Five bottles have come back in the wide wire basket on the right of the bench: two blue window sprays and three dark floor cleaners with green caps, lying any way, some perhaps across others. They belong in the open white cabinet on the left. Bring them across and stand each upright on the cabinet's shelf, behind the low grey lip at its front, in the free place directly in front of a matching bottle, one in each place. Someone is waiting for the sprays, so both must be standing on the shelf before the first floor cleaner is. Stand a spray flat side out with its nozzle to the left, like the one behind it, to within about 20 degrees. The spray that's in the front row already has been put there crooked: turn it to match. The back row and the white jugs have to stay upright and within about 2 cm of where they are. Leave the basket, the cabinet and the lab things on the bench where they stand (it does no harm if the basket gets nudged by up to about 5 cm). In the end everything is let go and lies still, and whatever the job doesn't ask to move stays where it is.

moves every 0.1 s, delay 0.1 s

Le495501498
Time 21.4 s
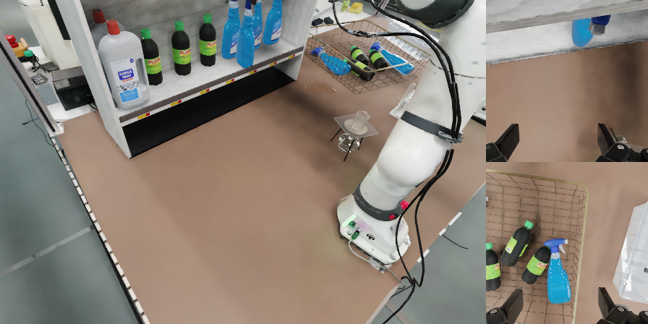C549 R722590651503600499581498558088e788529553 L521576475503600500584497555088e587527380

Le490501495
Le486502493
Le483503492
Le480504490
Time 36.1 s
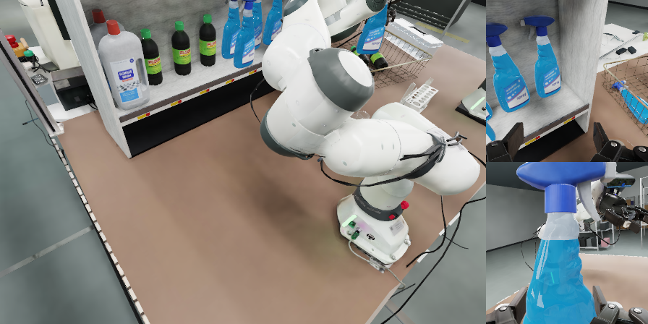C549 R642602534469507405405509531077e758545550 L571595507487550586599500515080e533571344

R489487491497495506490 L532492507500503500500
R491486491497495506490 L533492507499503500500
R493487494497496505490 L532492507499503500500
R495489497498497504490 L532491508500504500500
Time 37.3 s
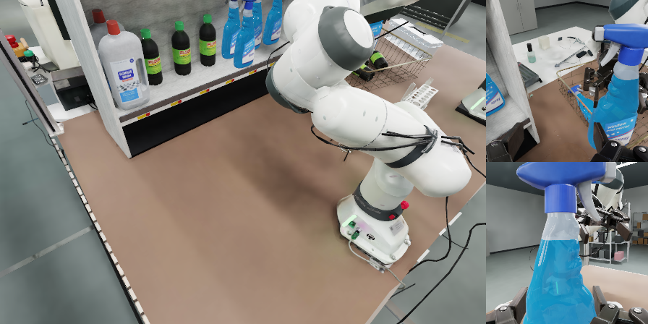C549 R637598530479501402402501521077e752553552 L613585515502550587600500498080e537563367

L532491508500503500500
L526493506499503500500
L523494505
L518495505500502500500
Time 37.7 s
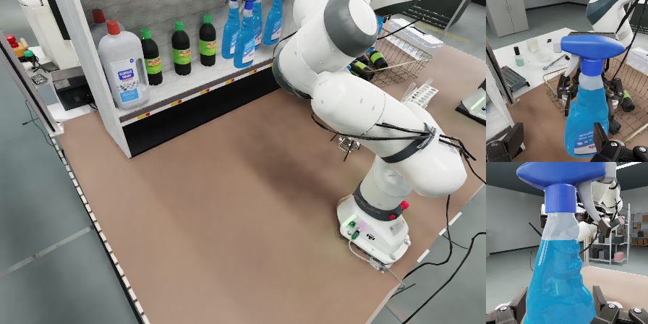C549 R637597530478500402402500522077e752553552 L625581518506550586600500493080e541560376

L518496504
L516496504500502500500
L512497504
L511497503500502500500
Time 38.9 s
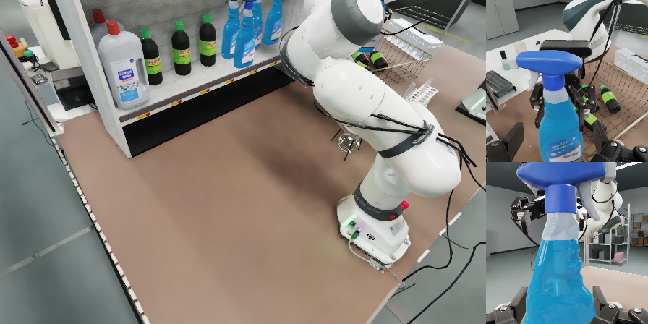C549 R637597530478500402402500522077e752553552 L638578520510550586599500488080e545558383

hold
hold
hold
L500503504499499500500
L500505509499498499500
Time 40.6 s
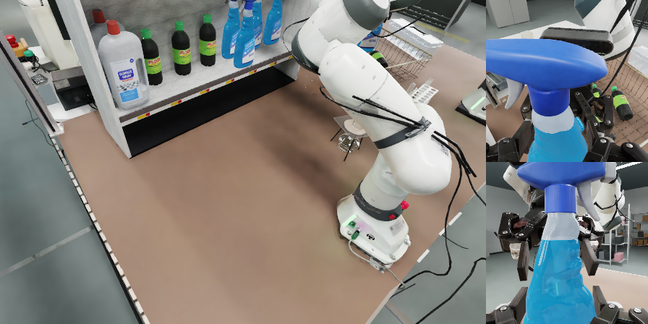C549 R637597530478500402402500522077e752553552 L638589537504554584600497497061e553558398

L500500501500500500460
L500500501500500500460
R500500500500500500514 L500500501500500500460
R500500500500500500512 L500500501500500500460
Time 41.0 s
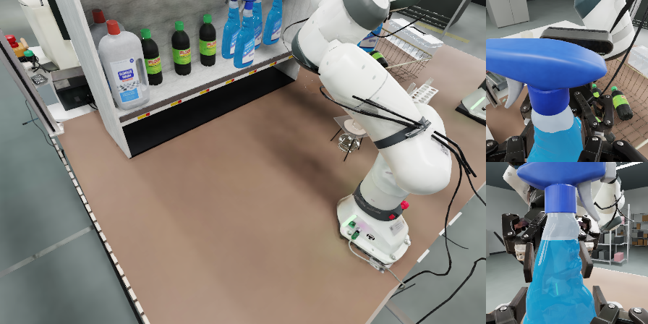C549 R637597530478500402402500522077e752553552 L638589537504554584600497497054e553558398

R500500500500500500512
R500503501501500500506 L500498500
R501505508 L501494500
R503503514 L500497500
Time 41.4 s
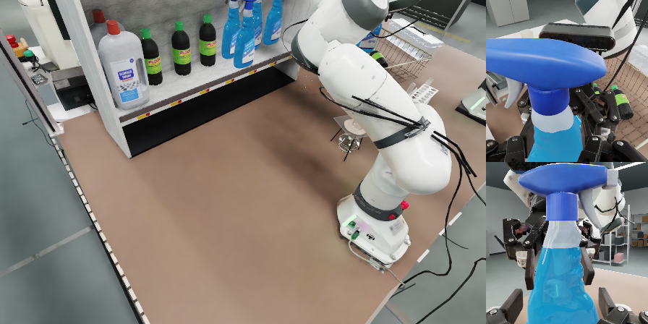C549 R637597530478500402402500522088e752553553 L638589538504554584600497497054e552559398

R506501526 L493500498501498500490
R508501532 L486501497501497501490
R507502535 L476502494500494501490
R507502533500500499500 L470502492500492500490
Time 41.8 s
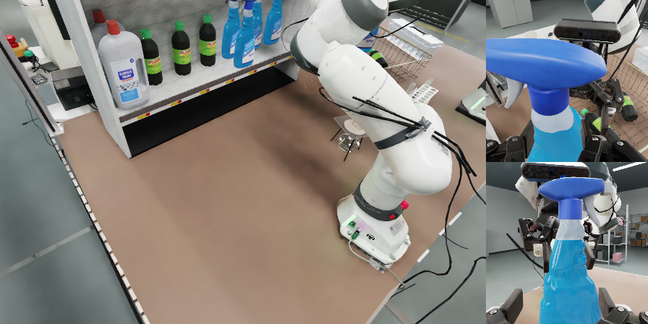C549 R640597541478500403403500522088e752555556 L634590537501554584600498500054e551558396

R504506527500503495500 L467502491501492500490
R503510523500507492500 L468502491501492500490
R501514518500511489500 L467503492500492501490
R500515515500513487500 L468502493500492501490
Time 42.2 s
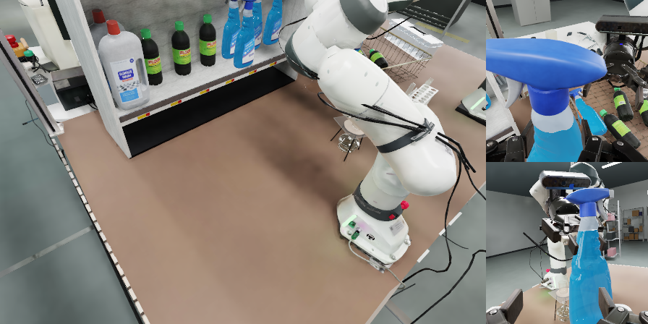C549 R641600552471502404405509529088e754556560 L620591534491553584599498512054e548557390

R500515515500513486500 L469502492501492500490
R500516515500513486500 L467503491501492500490
R500516516500514486500 L467503491501492501490
R500516516500514486500 L468502492501491501490
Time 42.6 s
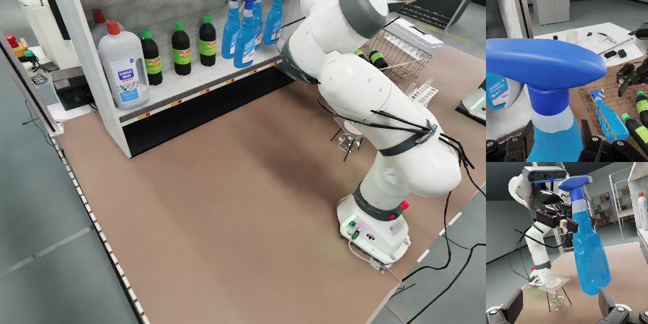C549 R641607559455509411415527546088e759549557 L606592531481553583597499523054e546557383

R500515515500513486500 L469502493501491501490
R499516515500513487500 L468502492500492501490
R499516516500513487500 L467502492501492500490
R500516516500514486500 L466503491501492500490
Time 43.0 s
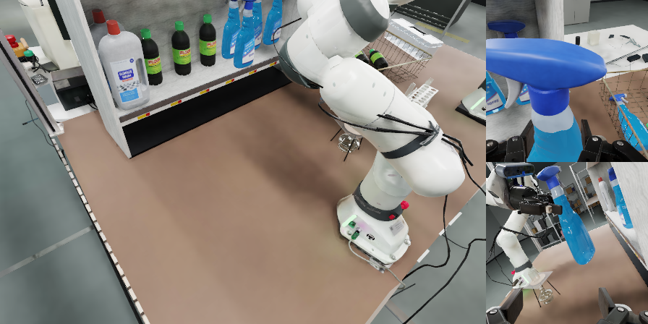C549 R641613566442520421433543560088e763543554 L592594528470552580594499535054e544556378

R500516516500513486500 L469503492501492501490
R501516516501513486500 L469503492500492501490
R501516517501513486500 L470501493501492501490
R501516517501513486500 L469502492501492500490
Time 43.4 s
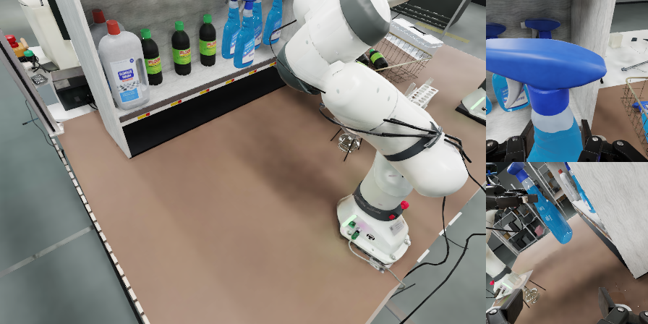C549 R641620574433533434456555571088e766539550 L579595525461552576589500546054e543556373

R501516516500513486500 L472502493501493500490
R501517517500513486500 L473502494500493501490
R501517516500513486500 L476502495500494501490
R501516516500513486500 L477502495500494501490
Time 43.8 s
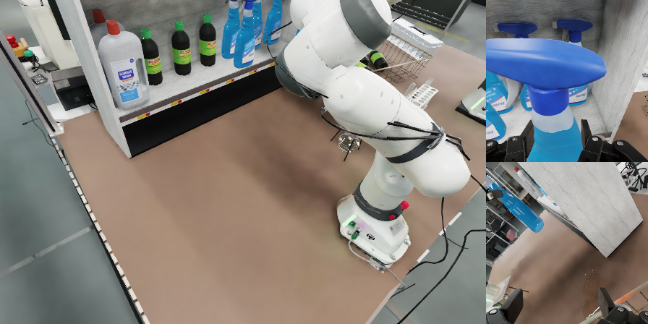C549 R642627581429546447483562577088e767537547 L567596522453551572583500555054e542556370

R501517517501513485500 L480502496501495500490
R501516517501513485500 L481502496501495500490
R501515517500513486500 L484501497501496500490
R501515517500512486500 L484501496500496501490
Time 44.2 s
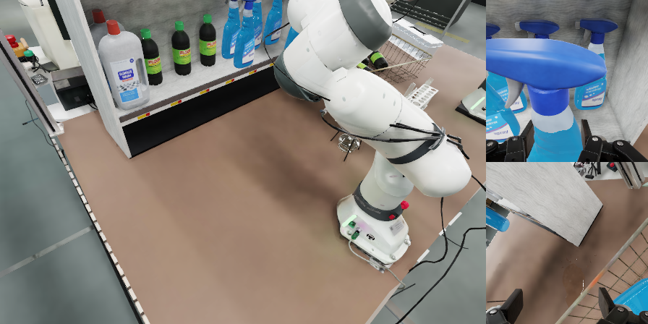C549 R642633588431561461511562577088e766537545 L558597521448551568579499561054e541556368

R501517519500512486500 L486500497500497501490
R500517519501513485500 L489501497500497501490
R500517518501513485500 L491500498500497500490
R500516517500513485500 L491501498
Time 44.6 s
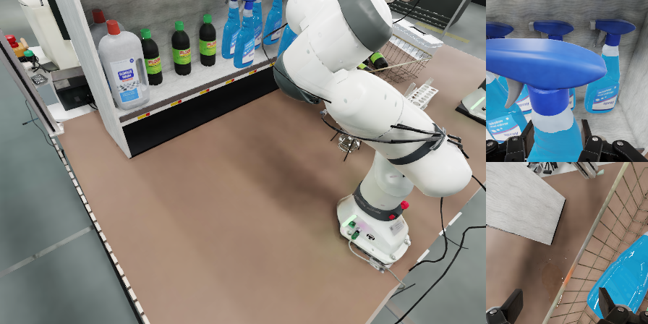C549 R643640595439574473538558572088e763538543 L553597519444550566576500565054e541556367

R500516518500513486500 L494500499
R501516520501513486500 L498500500
R501516518501512485500
R501515518500512485500
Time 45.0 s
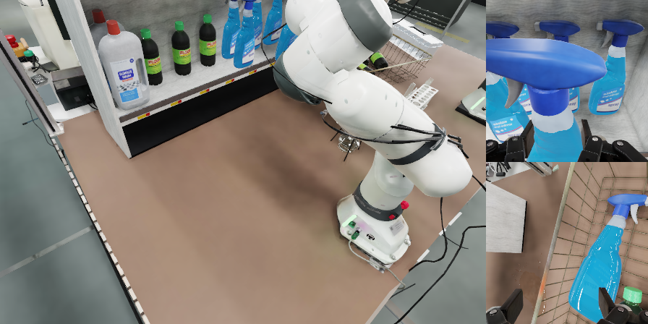C549 R643647602451586483562548562088e758543542 L551598519443551565575500566054e541556366

R501516519500513485500
R501515519500513486500
R499517516500511487500
R498518514500510488500
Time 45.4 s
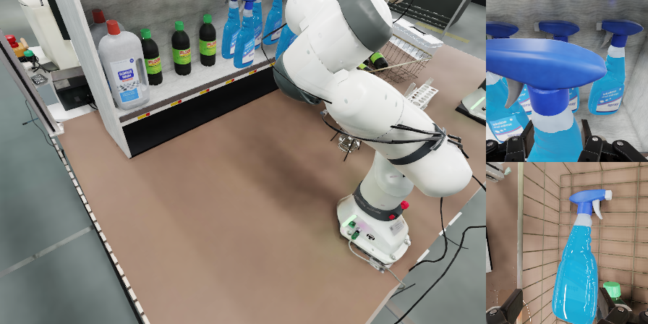C549 R644654609467594490581534548088e750550542 L551597519443551565576500566054e541556366

R497521512501508491500
R496521507501505494500
R496520503501502496500
R496518503500501498500
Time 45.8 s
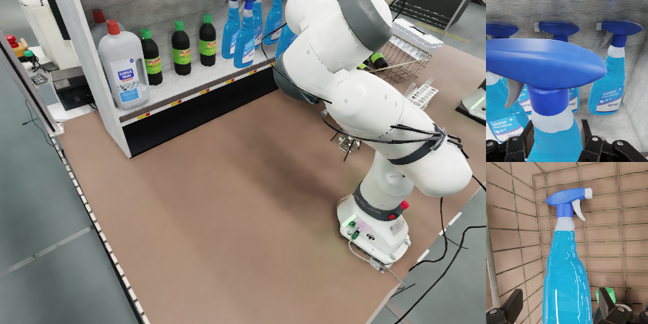C549 R643663612477597493589524540088e744558543 L551597519443551565576500566054e541556366

R497509502
R497509501
R496509500
R495511499
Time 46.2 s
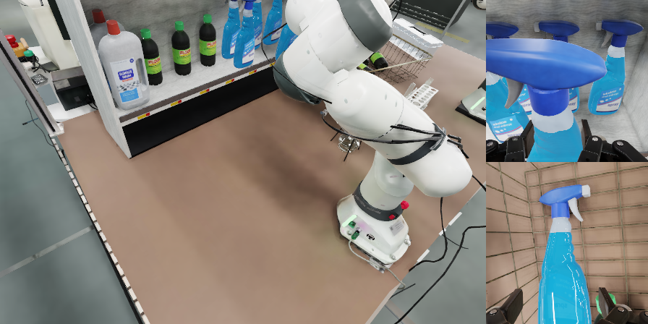C549 R643667613478597493589523539088e742561544 L551597519443551565575500566054e541556366

R496510501
R496506501
R497506501
R496507500
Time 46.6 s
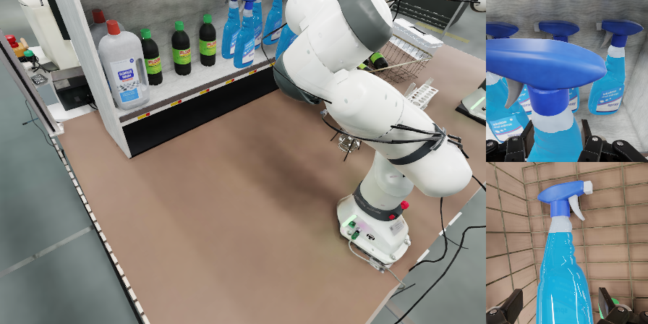C549 R642671612478597493589523539088e741563544 L551597519443551565575500566054e541556366

R497507500
R497506501
R498503501
R498501501
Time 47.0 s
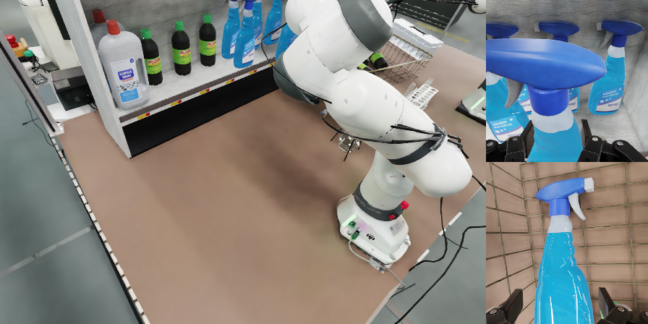C549 R641674612478597493589523539088e740565544 L551597519443551565575500566054e541556366

R498500501
hold
hold
hold
hold
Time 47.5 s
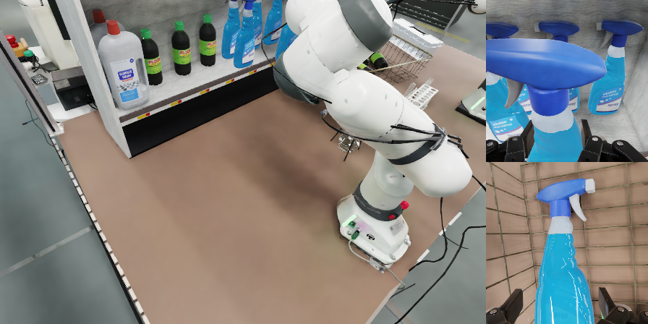C549 R641674612478597493589523539088e740566545 L551597519443551565575500566054e541557367

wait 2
R498502503497499496500 L495503507501499499490
R496503506494498493500 L490505514501498498490
R496510506495498494500 L483505524
R496516503 L480503529
R497521496 L477501529
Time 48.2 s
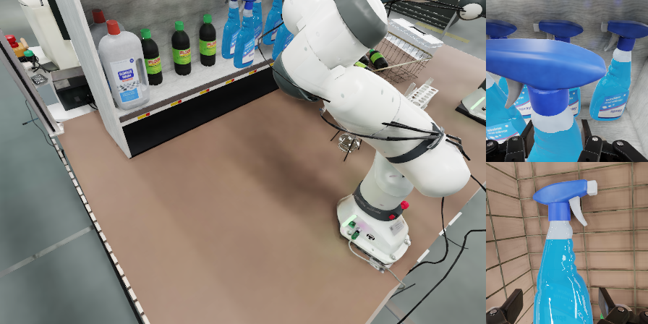C549 R640677614484598487589520540088e738574550 L546599525443551564574498567054e541558371

R496520495 L476502528
R497518498 L479502527
R496518499 L480503527
R497514498 L486511520
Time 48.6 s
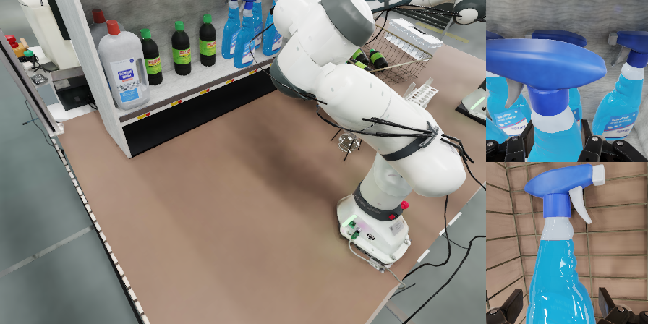C549 R638685613484598487589519540088e737578550 L536599536443551564574498567054e540562379

R498510498 L490519513
R499503499 L497522506
L498518503
R500500501500500500460 L500511502
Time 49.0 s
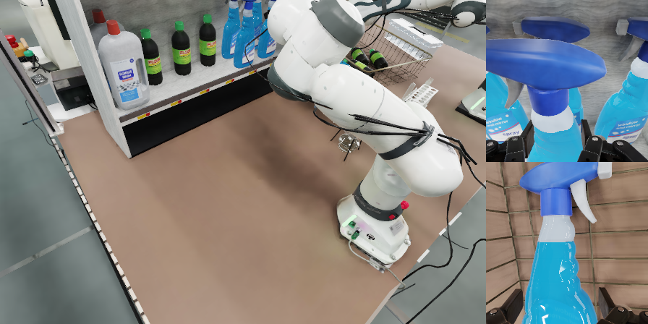C549 R637689612484598487589520540088e736581551 L533607540443552564574498567054e539566383

R500500500500500500460 L501508501
R500500500500500500460 L501504501501500500518
R501501500500500500460 L501505501500500500518
R502492500500500500460 L501505500500500500518
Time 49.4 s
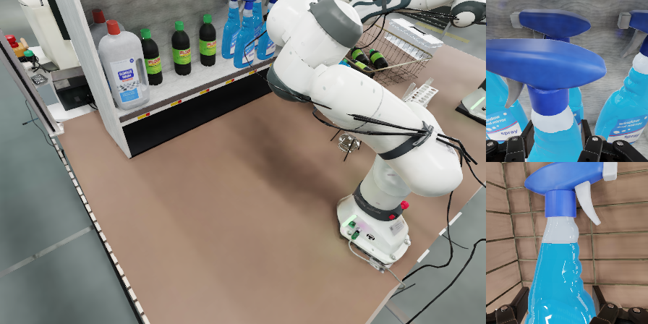C549 R637689612484598487589520540076e736580551 L533607540443551564574498567061e539567383

R503483501500500500460 L501506500500500499511
R504469502 L505506494
R504459501 L509505489
R505458500 L517503479
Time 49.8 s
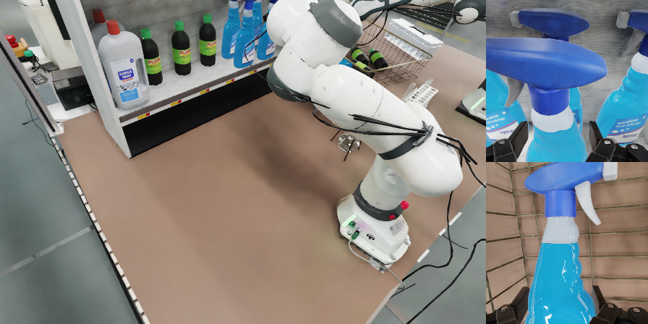C549 R638679613483598487589520540075e738575550 L535608539443551565574497567072e539566382

R504461500 L521501473
R504462501 L524503470
R504461501 L523503471
R504462499500499501490 L523502474499501500500
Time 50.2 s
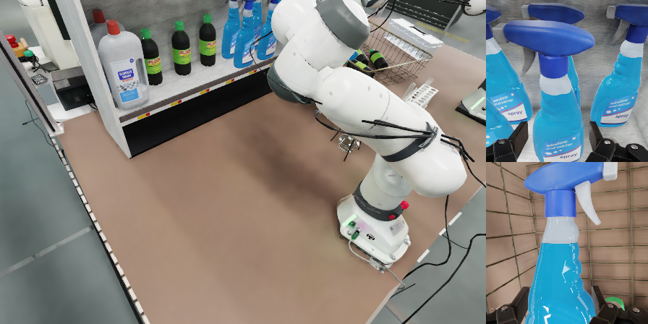C549 R639667614484598487589520540075e741568549 L543607530443550565574498567072e539563376

R503465497500498502490 L524501475
R503470493500496504490 L526499481500504500509
R503472490500494506490 L528497486500506500509
R501476485499492510490 L529495493500509499505
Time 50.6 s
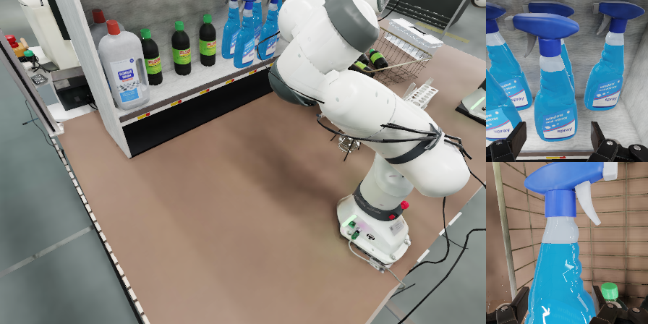C549 R640654612480597486586524545075e745560548 L553606522445550567577498564078e539561370

R499479481499490513490 L529493496499510499500
R499482479499489514490 L530493498499511499500
R499482479499488515490 L531493498499511500500
R498482478498487515490 L532493498499511500500
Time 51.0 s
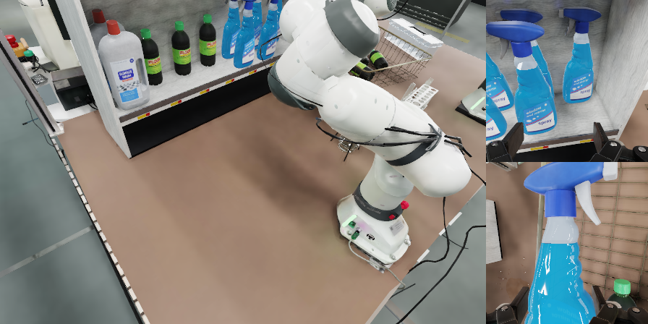C549 R640647605467592481573538557075e751550545 L566602521456550575586498552080e538561368

R499482479498488515490 L531493498499511499500
R498482479499488515490 L531493498500511499500
R498481477499488516490 L531493498500511499500
R498482477498488516490 L531493498499511500500
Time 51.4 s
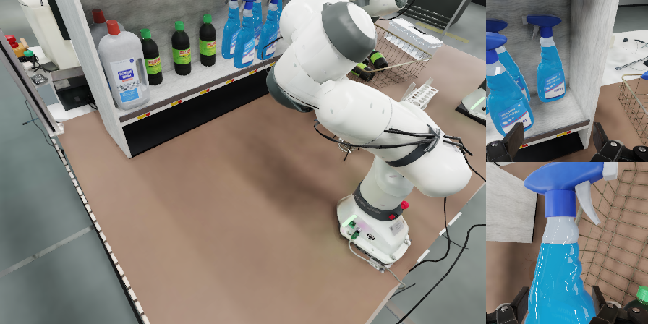C549 R639640595451582471549553569075e759543545 L581597521470549582593498535080e537562367

R499482479498488515490 L531492499499511500500
R498481479499488515490 L532492499499511500500
R498480477498487515490 L532493499499511499500
R499481477498487515490 L531492499499511499500
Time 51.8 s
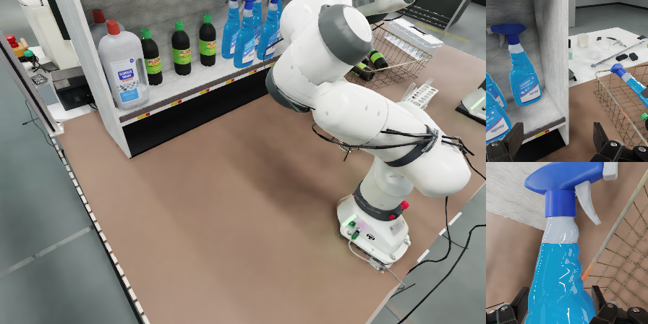C549 R638634586442570460523562575075e763539546 L594592521483550585598499520080e537564369

R499482479498487515490 L531492499500511500500
R498480479498488516490 L531492499500511500500
R498479477498488516490 L532493499499511500500
R499480478498488515490 L530492499499510499500
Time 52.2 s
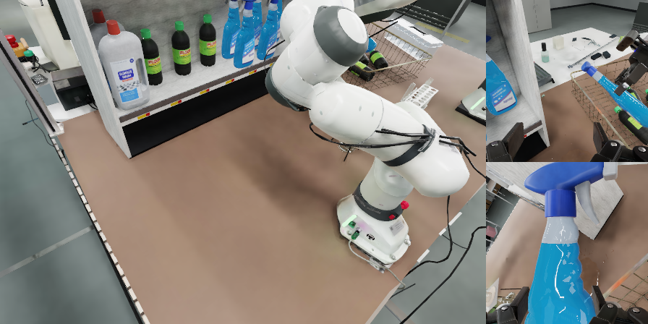C549 R638629578437558448498565576075e766538548 L605588521495549587600500506080e537565371

R499480478498488515490 L530492500499510499500
R499480478498488515490 L528493499499510500500
R498481479498488515490 L526494500499510500500
R498482479498487515490 L524494500499509499500
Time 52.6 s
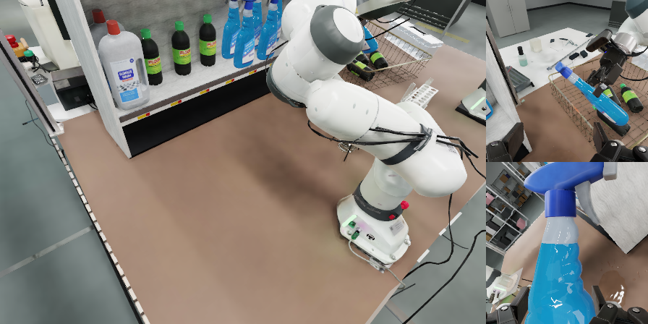C549 R638623569437544436471563572075e766538549 L617584521507549587600500492080e537566375

R498480479498487515490 L524495499499508499500
R498480480498488514490 L521496499499507500500
R498480479498488514490 L518497499500506500500
R498480479498487515490 L516497500499506500500
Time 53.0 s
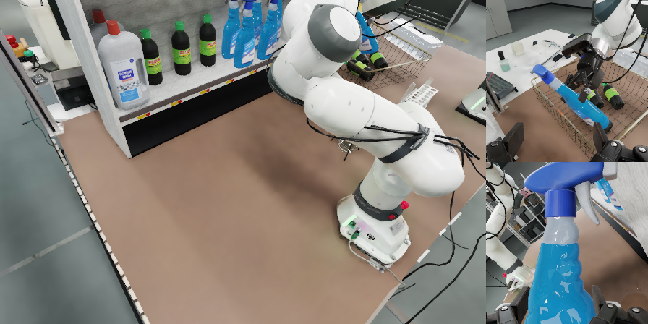C549 R638616559444529423443554562075e764541552 L627580521517549585598501480080e538567380

R498481479498487515490 L516497500499506499500
R498480480498487515490 L514498500499505499500
R498480480498487515490 L511499499500504500500
R499480480498487514490 L509500499499504500500
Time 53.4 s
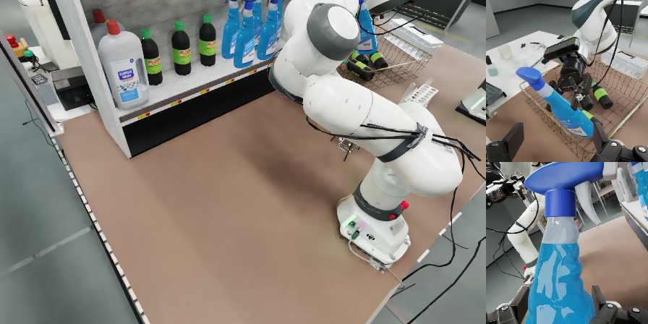C549 R638611551453518413424542550075e761545555 L632579521522550584597500474080e538568382

R500482480498487514490 L510499499499504499500
R500481480499488514490 L506501500
R499482481499488513490 L503503500
R500483483499489512490 L500503500
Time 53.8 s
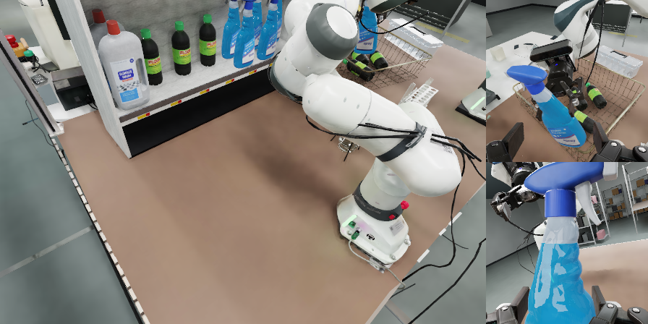C549 R638605542467509406410526534075e757550557 L635578521525550583596500471080e539568384

R500484484498489511490 L500503499
R500489491499494507490 L500503499
R500490493499494506490 L500503499
R501489492500494506490 L500502499
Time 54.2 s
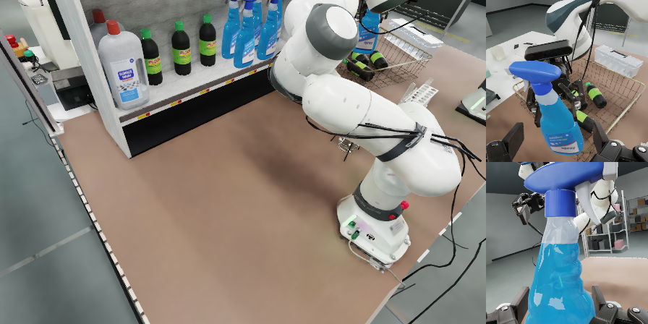C549 R637602537477504403404514523075e753556558 L635578521526550583596500471080e539568384

R500490492499494505490
R499493494499496504490
R501491495499496505490
R501490494499496505490
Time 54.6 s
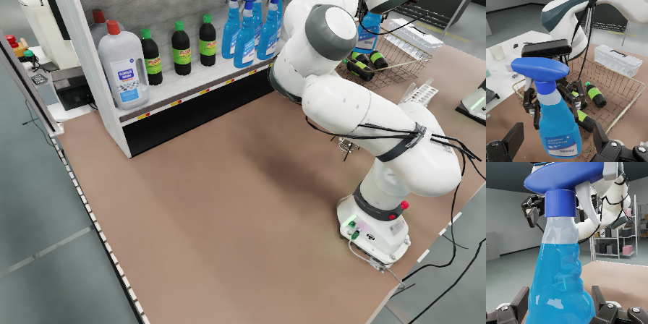C549 R637600534484502401402507516075e751559559 L635578521526550583596500470080e538568384

R500492495500497503490
R500493495499497502490
R500492495499497504490
R500492495499497504490
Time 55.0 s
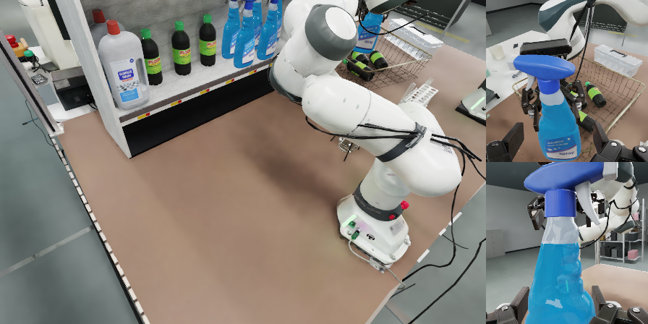C549 R637598532488501401401502512075e750560559 L635578521526550583595500470080e538568384

R500494497
R501495499
R501495500
R501495500
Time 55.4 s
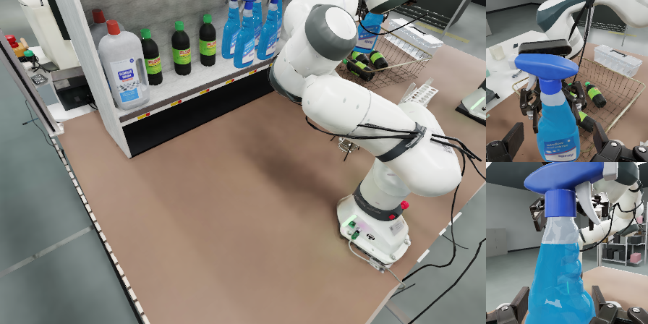C549 R637598531490501401401500510075e749562559 L635578521526550583595500470080e538568384

R501496499
R500497499
hold
hold
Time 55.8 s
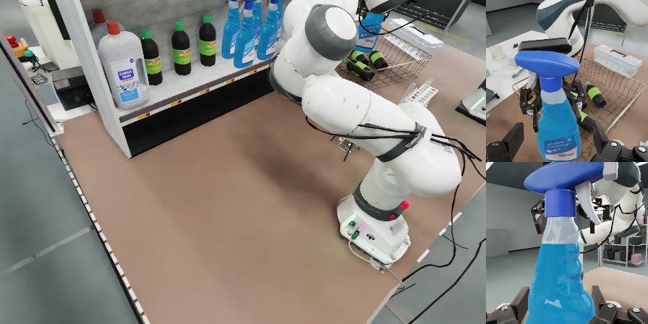C549 R638597531490500401401500510075e749561559 L635578521526550583595500470080e538569384

hold
L500503505
L500506510500502500500
L501511519499505499500
L502514525498506498500
L504515527498505499500
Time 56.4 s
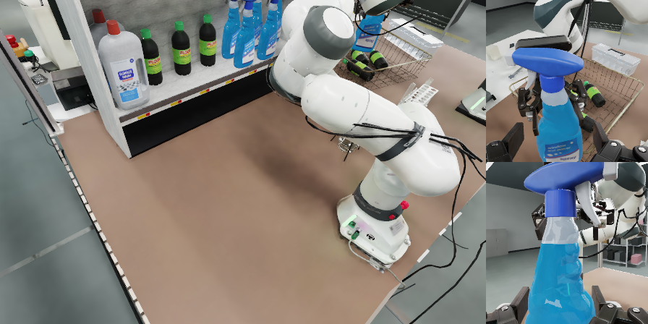C549 R637597531490500401401500510075e749561559 L635582526530551580594498466080e539571388

L507513525
L509511521
L508511521
L506509517
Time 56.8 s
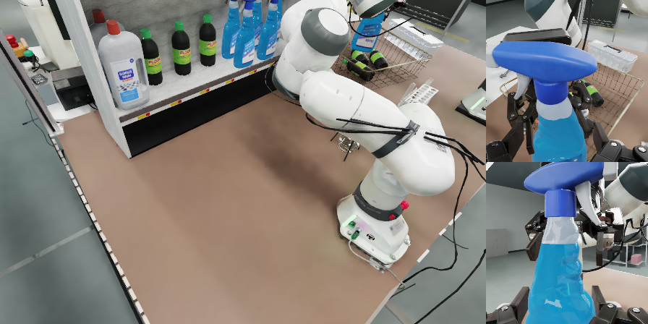C549 R637597531490500401401500510075e749561559 L637587534532552579593498463080e541574395

L505506512
L502502506501500499460
L500501503501500499460
L499501502500500500460
